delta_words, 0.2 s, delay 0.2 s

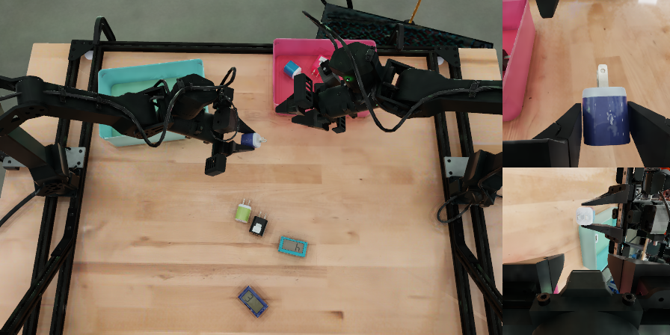R 78 734 337, -80 60 4, -60 -80 1, 53. L -3 789 303, 83 55 -6, -9 2 -100, 29. Camera 899, 0 96 29, 100 0 0

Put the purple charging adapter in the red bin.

R left 7 down 2 near 3 tipleft 1 open 1 L right 17 up 18 away 34 tipnear 2 ccw 3 tipright 8 close 29
